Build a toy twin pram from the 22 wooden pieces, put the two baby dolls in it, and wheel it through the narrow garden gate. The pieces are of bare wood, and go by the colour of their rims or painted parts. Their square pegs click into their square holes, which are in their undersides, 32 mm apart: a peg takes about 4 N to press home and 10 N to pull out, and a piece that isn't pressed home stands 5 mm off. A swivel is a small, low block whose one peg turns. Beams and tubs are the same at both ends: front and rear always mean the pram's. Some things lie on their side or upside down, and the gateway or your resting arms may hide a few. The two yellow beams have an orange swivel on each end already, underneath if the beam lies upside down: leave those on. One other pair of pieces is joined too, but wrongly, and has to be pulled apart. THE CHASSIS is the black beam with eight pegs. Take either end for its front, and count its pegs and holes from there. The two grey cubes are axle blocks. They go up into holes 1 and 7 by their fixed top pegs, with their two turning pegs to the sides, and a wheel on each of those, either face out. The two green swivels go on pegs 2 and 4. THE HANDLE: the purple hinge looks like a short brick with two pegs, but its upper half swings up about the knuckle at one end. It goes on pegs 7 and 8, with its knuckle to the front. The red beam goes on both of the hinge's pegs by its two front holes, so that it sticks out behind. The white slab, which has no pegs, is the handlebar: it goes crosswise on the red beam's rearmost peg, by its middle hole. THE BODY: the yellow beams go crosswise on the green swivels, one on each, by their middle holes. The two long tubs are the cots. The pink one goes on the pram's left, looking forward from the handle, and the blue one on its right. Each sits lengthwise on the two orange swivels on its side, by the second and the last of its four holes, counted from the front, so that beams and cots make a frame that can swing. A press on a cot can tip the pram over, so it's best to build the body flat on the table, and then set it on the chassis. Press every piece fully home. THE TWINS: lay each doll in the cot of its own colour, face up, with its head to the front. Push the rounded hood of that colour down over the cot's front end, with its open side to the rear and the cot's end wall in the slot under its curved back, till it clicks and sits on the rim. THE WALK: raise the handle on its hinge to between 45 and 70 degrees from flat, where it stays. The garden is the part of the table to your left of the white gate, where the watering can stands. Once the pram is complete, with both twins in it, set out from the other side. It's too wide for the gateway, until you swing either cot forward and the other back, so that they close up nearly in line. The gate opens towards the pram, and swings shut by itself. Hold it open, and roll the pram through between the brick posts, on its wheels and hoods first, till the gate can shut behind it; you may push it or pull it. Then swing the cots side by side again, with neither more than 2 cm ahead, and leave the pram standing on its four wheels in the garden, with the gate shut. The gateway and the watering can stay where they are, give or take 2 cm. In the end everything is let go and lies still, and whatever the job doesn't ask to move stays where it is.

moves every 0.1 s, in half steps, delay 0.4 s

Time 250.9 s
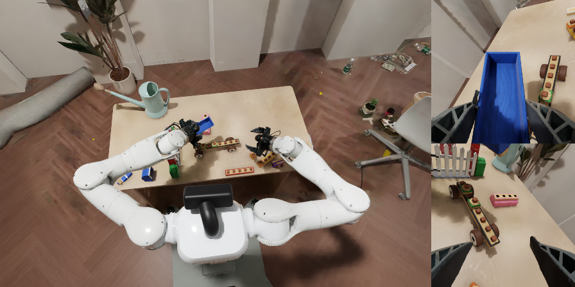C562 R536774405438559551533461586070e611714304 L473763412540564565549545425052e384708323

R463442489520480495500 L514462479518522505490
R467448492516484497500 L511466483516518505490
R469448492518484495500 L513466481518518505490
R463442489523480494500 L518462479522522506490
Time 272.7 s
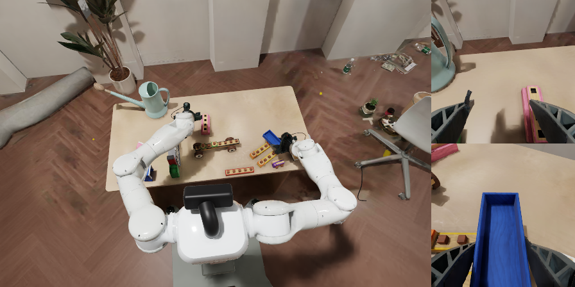C562 R577807415457570557579499561052e607728307 L457783448499571571600500501069e409728342

hold
R498500500502500502490
hold
R502494498
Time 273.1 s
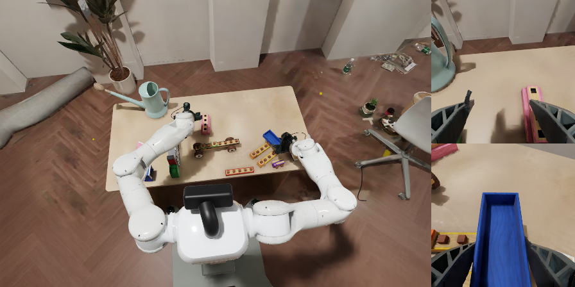C562 R577807415458571556579499561052e607728308 L457783448499571571600500501069e409728342

R502488500
R518480479
R533474456
R546478445
R542482449
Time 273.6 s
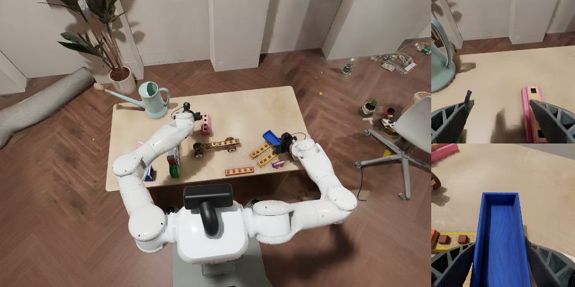C562 R577807415457570557579499561052e608727307 L457783448499571571600500501069e409728342

R533486456
R529488464
R522490472
R516492477
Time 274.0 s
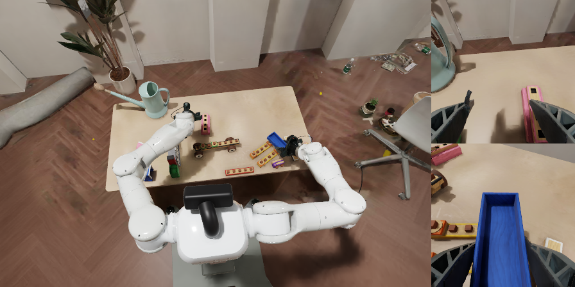C562 R584802407457570557579499561052e611718302 L457783448499571571600500501069e409728342

R511494481
R507496486
R500500496
R492504505
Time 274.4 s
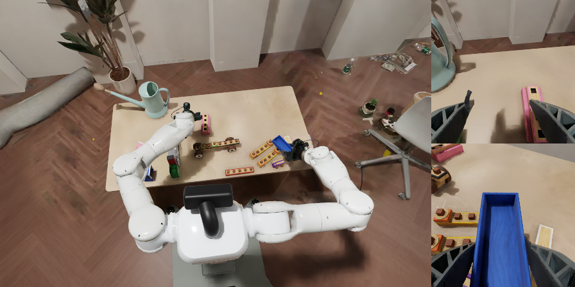C562 R588800401457570557579499561052e612711299 L457783448499571571600500501069e409728342

R489508509
R491506513
R495502510
R496500506
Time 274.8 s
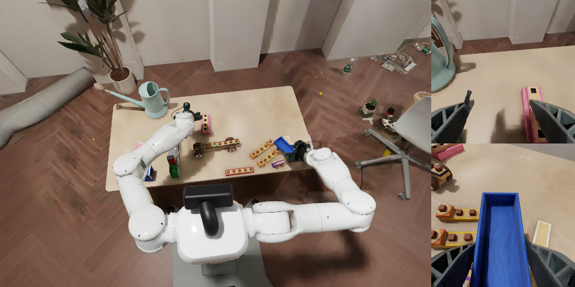C562 R589800400457571556579499561052e612710298 L457783448499571571600500501069e409728342

hold
hold
hold
hold
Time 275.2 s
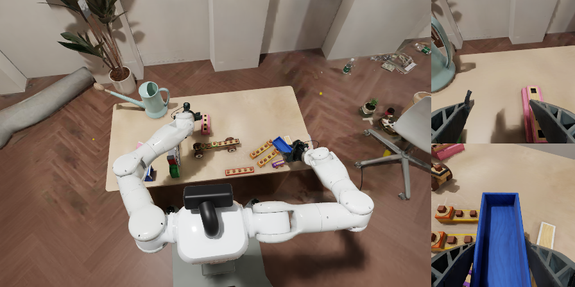C562 R588801401457570556579499561052e612712299 L457783448499571571600500501069e409728342

hold
R496500506
R493502510
R493502512
R493502512
R491502511502500502490
R491502511
R491502511
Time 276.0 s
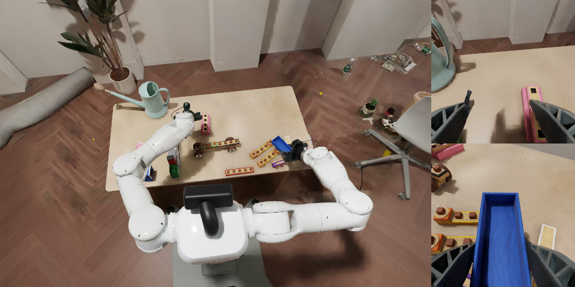C562 R587802402457570557579499561052e612714299 L457783448499571571600500501069e409728342

R491502511
R493502510
R493502512502502500490
R493502512
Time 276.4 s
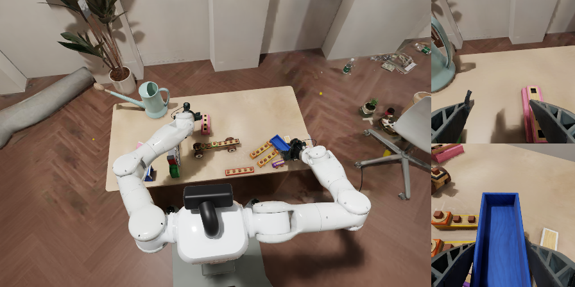C562 R585802405456570557579499561052e612716300 L457783448499571571600500501069e409728342

R491502509
R491502511502500502490
R491502513
R491502511
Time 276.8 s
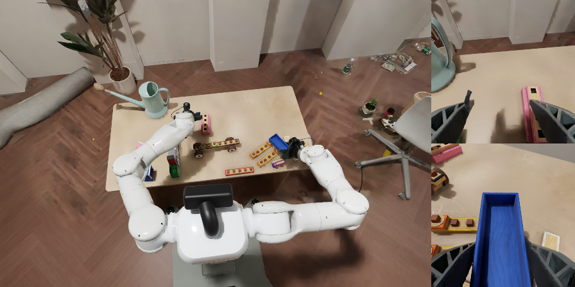C562 R583803407457569558580499561052e611718301 L457783448499571571600500501069e409728342

R491502511
R493502512
R493502510502500502490
R493502510
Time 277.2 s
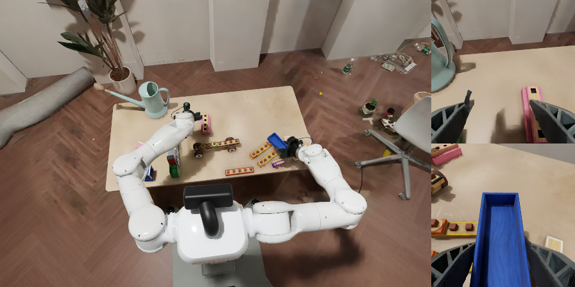C562 R582803408456568558580499561052e611720302 L457783448499571571600500501069e409728342

R491502511
R491502511
R491500511
R491502511502500502490
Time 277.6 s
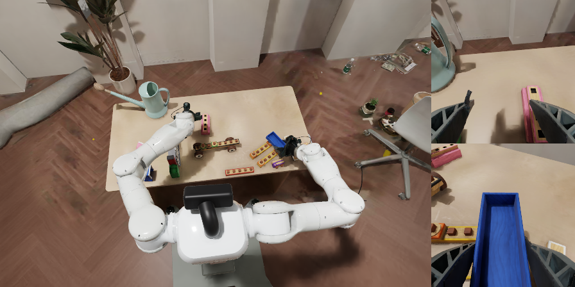C562 R580804410456568559580499560052e610722303 L457783448499571571600500501069e409728342

R491502509
R491504509
R491502511
R491502511
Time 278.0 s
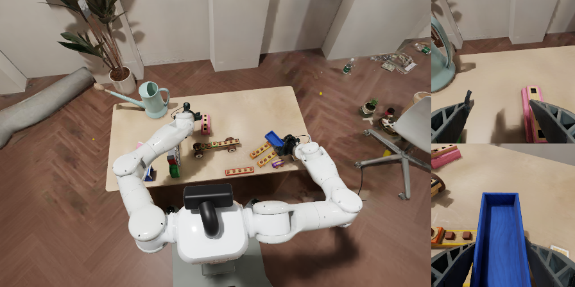C562 R578805413455567559580499561052e609725304 L457783448499571571600500501069e409728342

R496502506
hold
R502504500
R500504500
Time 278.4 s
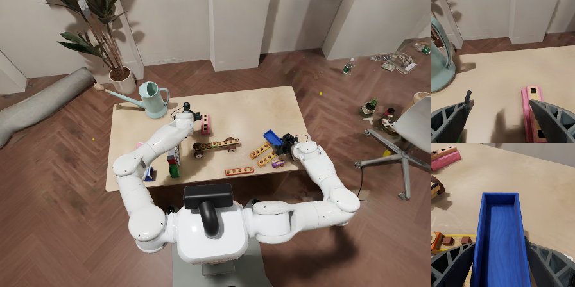C562 R577805415455567560580499561052e608726305 L457783448499571571600500501069e409728342

R500504500
R500504500
R500506498
R498504498
